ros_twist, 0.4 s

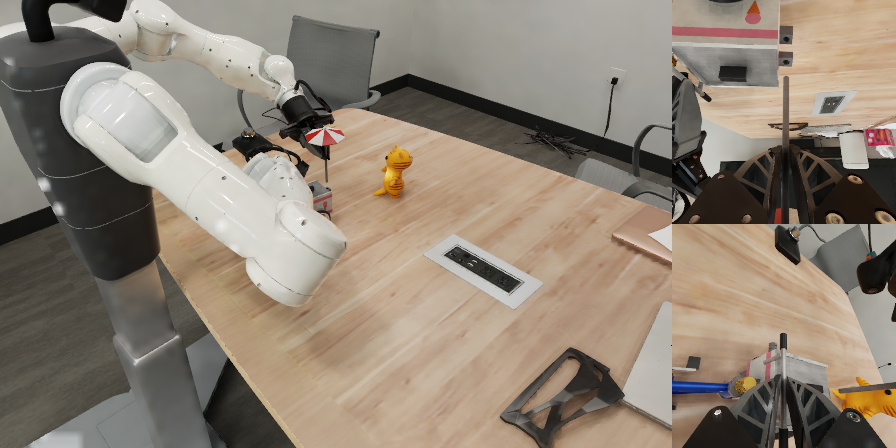R 382 -54 114, 61 53 -59, 75 -14 65, 5. L 481 -58 185, -11 -86 -50, 99 -14 2, 6. Camera -241 -856 752, 56 59 -58, 72 -69 0

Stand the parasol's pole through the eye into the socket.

right_twist: {linear: {x: 0.000, y: 0.000, z: 0.000}, angular: {x: 0.00, y: 0.00, z: 0.00}}
right_gripper: {position: 0.000}
left_twist: {linear: {x: -0.001, y: -0.003, z: -0.021}, angular: {x: 0.00, y: 0.00, z: 0.00}}
left_gripper: {position: 0.000}
